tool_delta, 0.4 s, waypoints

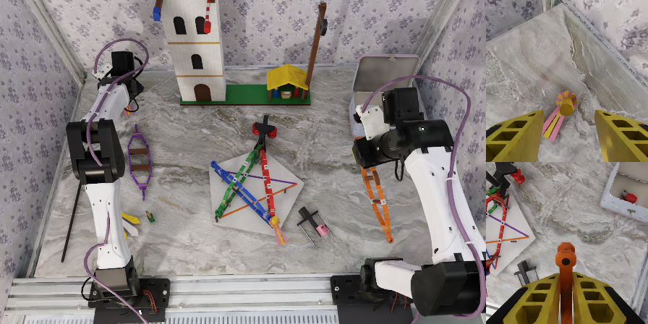R 274 737 431, -12 91 40, 95 0 30, 10. L -403 892 751, -37 76 54, 66 -19 73, 50. Camera 953, -2 87 49, 100 2 0

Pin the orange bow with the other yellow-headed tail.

R500500500500500500490 L500497520500500502499
